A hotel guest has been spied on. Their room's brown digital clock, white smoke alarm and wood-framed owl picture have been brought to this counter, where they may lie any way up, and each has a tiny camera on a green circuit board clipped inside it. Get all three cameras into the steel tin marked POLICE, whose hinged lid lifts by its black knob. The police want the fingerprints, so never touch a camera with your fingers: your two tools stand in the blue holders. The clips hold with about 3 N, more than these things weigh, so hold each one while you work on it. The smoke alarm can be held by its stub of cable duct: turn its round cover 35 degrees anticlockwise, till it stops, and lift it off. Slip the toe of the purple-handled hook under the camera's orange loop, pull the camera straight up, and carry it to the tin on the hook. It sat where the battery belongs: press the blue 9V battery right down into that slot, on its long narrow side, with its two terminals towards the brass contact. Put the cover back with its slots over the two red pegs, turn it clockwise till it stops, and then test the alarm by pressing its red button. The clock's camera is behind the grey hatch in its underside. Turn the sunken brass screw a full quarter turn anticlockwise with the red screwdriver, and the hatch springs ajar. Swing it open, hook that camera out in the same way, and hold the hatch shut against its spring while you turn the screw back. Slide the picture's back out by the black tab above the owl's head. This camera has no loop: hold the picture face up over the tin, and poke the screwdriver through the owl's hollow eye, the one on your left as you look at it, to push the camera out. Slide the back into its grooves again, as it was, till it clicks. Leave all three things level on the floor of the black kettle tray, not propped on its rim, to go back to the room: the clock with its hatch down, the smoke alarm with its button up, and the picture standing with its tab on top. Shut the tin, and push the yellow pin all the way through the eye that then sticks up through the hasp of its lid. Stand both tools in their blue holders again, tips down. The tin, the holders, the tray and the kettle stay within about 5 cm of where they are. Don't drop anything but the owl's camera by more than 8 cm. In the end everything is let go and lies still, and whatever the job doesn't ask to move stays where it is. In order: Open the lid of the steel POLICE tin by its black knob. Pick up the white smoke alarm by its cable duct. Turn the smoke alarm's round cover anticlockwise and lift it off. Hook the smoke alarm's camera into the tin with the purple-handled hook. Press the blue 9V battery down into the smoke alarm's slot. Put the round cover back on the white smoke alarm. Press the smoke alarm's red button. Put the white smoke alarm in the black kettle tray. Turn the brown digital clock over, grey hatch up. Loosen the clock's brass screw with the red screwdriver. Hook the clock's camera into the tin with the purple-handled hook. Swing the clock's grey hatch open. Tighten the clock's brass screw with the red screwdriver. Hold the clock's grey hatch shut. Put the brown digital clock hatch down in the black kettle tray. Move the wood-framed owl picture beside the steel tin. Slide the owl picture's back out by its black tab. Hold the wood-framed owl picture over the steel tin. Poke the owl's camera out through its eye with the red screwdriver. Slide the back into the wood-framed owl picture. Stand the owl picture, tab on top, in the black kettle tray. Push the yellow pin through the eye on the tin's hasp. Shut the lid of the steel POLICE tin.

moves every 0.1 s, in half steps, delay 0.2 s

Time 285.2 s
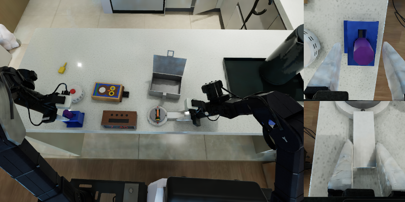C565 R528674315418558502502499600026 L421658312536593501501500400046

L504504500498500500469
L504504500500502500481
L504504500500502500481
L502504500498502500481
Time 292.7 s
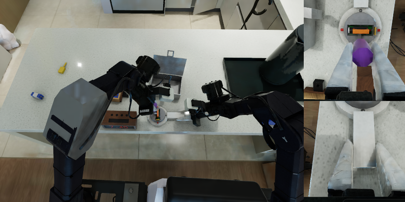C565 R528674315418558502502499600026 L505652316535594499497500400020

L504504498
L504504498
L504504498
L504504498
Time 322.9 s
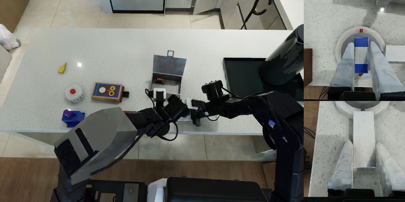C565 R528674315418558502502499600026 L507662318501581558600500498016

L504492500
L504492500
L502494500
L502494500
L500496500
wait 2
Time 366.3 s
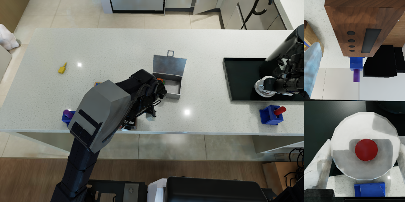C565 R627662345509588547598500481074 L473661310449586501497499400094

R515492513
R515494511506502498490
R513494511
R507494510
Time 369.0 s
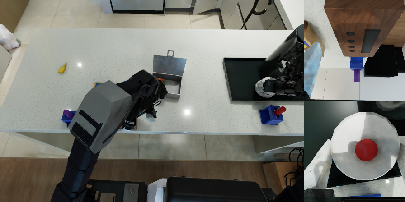C565 R630667347511586550598498481074 L474661309449586501496499400094

R500510498
R500506500
hold
hold
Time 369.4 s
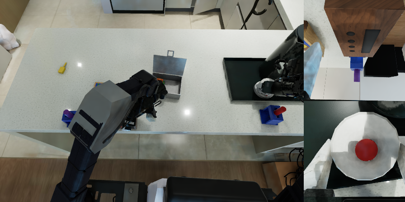C565 R630669347511586549598498481074 L474661309449586501496499400094

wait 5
R500500498500500500520 L492516502
R500502498498500500520 L482532503
R497478486498500500519 L478534501
R496462474498500500505 L476526501
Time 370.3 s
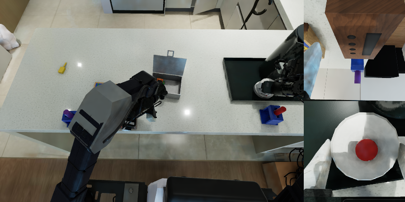C565 R630669347511586550598498481083 L474663310450586502495500400094

R497456476 L482518501
R499464478 L486512501
R499476478 L488510501
R499482478 L490508503
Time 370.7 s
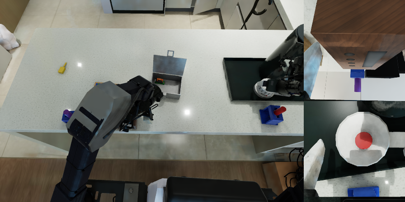C565 R629660345512585551598497482095 L470669310449586502495499400094

R499484482 L492506502
R499488486 L492504502
R499490486 L492504500
R501490486 L492504500
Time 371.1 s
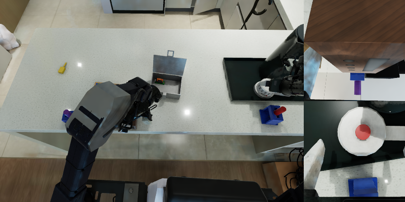C565 R628657342512585551598497482095 L470670310449586502495499400094

R501488486 L492504502
R501490488 L492504502
R502496492 L494502502500498498460
R502502494 L496500502500498498460
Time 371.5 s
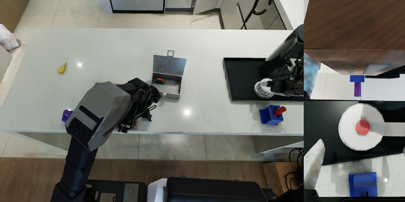C565 R628655340512586550598497482095 L469672310449586502495499400094

R502504494 L496498502500498498460
R502504494 L496498500500500500460
R502502494 L496498502500500500460
R502502496 L496498500500498500460
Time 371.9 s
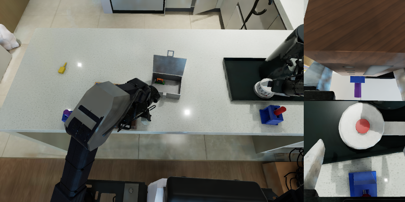C565 R628654340511586550598497482095 L469672310449586502495499400062

R504500498
hold
hold
hold
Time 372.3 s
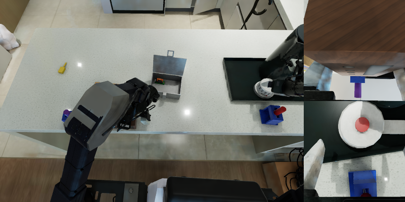C565 R628655340512586549598497482095 L468672310449586502496499400062

hold
R470496496506486504500 L504470500500500498490
R441492492511474509500 L506442500500502496490
R427488486513466511500 L523436509503502480490
R423486489513464509500 L537448512504500466490
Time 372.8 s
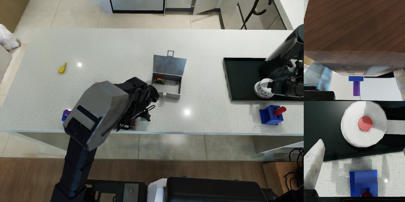C565 R625654339507585552599500487095 L468669309449586500496497400062

R425488489513466509500 L539464514502498462490
R425488489513466511500 L535472514502498462490
R425488489513466511500 L537476514502500462490
R425488489513466511500 L537474514502500464490
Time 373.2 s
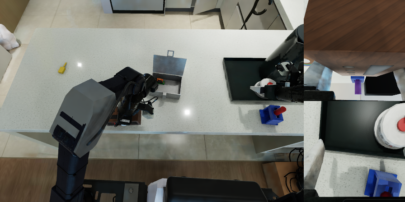C565 R610651336485579559599509514095 L475660311472596499496498400062

R425488487515466511500 L539474514502498464490
R425488487515466509500 L539476516504498462490
R425488487513466509500 L537476514504500462490
R425488487513466511500 L535474512502500462490
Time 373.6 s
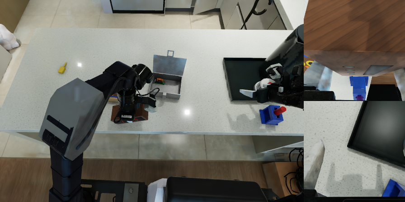C565 R597649334467573560593513534095 L482656312495600499496498400062

R425488487513466511500 L537476512500500464490
R425488487513464511500 L537478512500500464490
R425488487513464511500 L539478512502500462490
R427490488513466509500 L537476512502498462490
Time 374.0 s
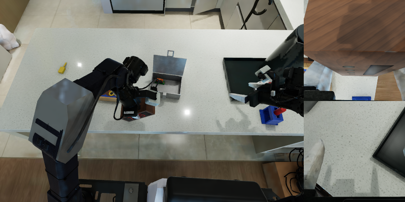C565 R583647332448564556581516556095 L489651314521598498496499400062

R425494487513466509500 L537474512502498464490
R423492487513466511500 L537476512502500464490
R425492485513466511500 L537476510500500462490
R425492485513464511500 L537476510500500462490
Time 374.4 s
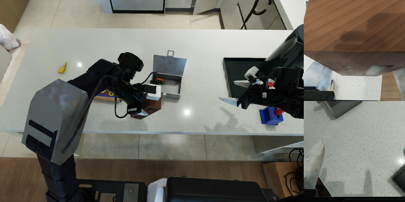C565 R568643329430554547562515577095 L498646316549587498496500400062

R425492487513464511500 L537476512502500462490
R425492489513466511500 L539474510502500462490
R425488489513466511500 L537474510500500462490
R425488487513464509500 L537474510502500462490
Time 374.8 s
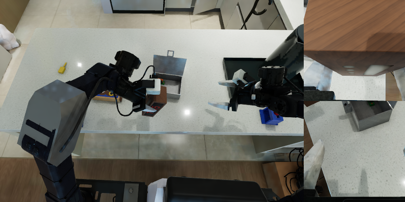C565 R556642326418546534544512589095 L504643317568574498497500400062

R425490487513464509500 L539476510502500462490
R429492486511468511500 L536476504502502464490
R451496491506480508500 L524484501503502478490
R459496492506482506500 L520486501501502482490
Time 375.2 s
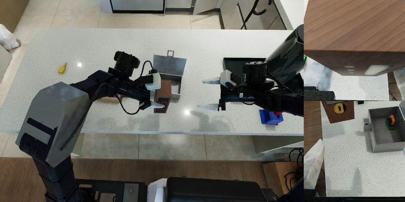C565 R542639323409537517521506598095 L511638319584554498498500400062

R462492494508480505500 L524482501501502478490
R459496492506482506500 L524484501503502480490
R465498492504486504500 L522492499503504484490
R476498493504490502500 L516494497501504488490
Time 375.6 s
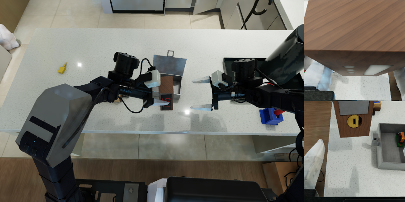C565 R535638322406532507508502600095 L515635321591541499499500400062

R486498497502494502500 L516494497501502488490
R492502498 L518492499501502486490
R494504498 L522490499501504486490
R494502498 L520492499501504486490
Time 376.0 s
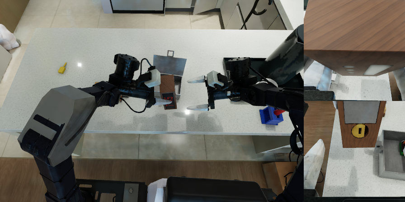C565 R532637321405531503503500600095 L517633321595532499499500400062

R496500498 L520492497503504486490
R496500498 L516494497501504488490
R496500498 L512498495502504494490
L508500496
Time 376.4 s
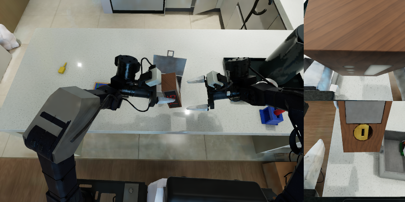C565 R532637321405530503503500600095 L520632322597524499499499400062

L508498496
L508498496
L508498496
L506498498
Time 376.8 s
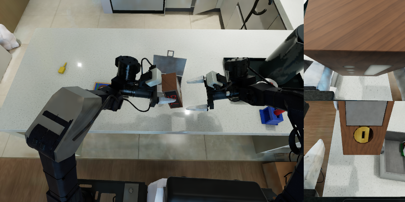C565 R531637321405530503503500600095 L520632322597524498499499400062

hold
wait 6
R486510501
R474518500498500502500
R478518497
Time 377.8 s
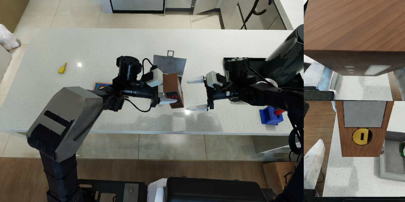C565 R531637321405530503502499600095 L521632321597523498498500400062

R482518497
R482512501
R480510499
R488510499498502500500
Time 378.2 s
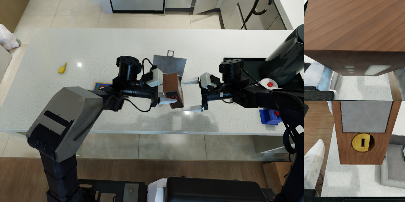C565 R526640321404529502502499600095 L521632321597523498498500400062

R490508501
R490508501
R486508499
R486508499
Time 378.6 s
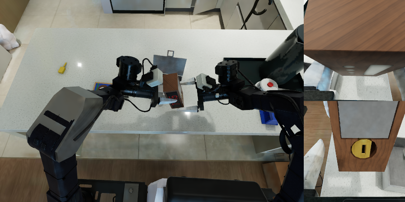C565 R523641321404529503503500600095 L521632321597523498498500400062

R490506499
R496506500498500500460
R500504502498500500460
R500502502498502500460
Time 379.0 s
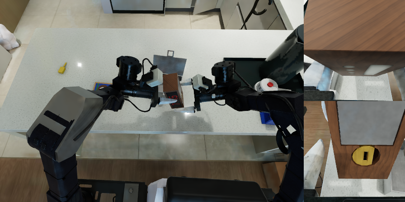C565 R521642321404529502502500600088 L521632321597523498498500400062

R502502500498502500460
R500500500498502500460
R500498502500500500460
hold
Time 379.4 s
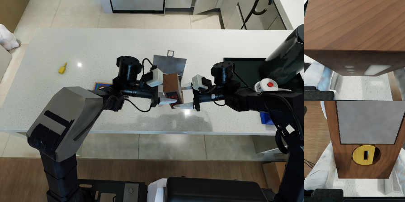C565 R521642321404528502502500600063 L521632321597523498498500400062

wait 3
L500500500500498500530
L500500500500498500530
L498502498500500500525
R500494500 L498508498496500500506
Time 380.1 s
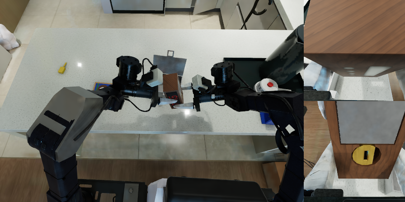C565 R521643321404529502503501600063 L521631321597522498497502400076

R500492500 L498508500
R500492500 L498506500
R500494500 L498506500
R500496500 L480500503
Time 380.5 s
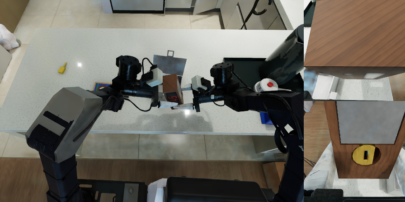C565 R521644321404530502503502600063 L521631321598522498498502400091

L466496504
L464494506
L468488504
L474490502
